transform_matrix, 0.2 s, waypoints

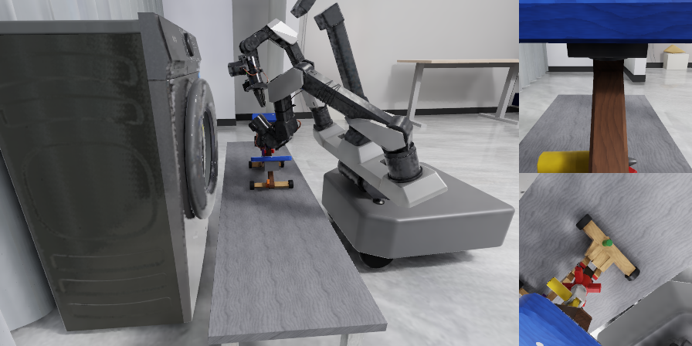R 272 -218 583, -25 31 -92, -71 -71 -5, 5. L 270 -99 446, -6 -95 -31, -100 6 0, 19. Camera 451 1023 770, -12 -92 -37, -99 13 -1
right matrix: 0.664 -0.706 -0.246 0.272 -0.637 -0.706 0.308 -0.218 -0.392 -0.048 -0.919 0.583; gripper: 0.005
left matrix: -0.015 -0.998 -0.056 0.270 -0.307 0.058 -0.950 -0.099 0.951 0.003 -0.308 0.446; gripper: 0.019

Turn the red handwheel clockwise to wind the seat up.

right matrix: 0.431 -0.886 -0.171 0.282 -0.745 -0.456 0.487 -0.232 -0.510 -0.082 -0.856 0.558; gripper: 0.000
left matrix: -0.017 -0.998 -0.055 0.270 -0.307 0.058 -0.950 -0.099 0.952 0.001 -0.308 0.446; gripper: 0.000
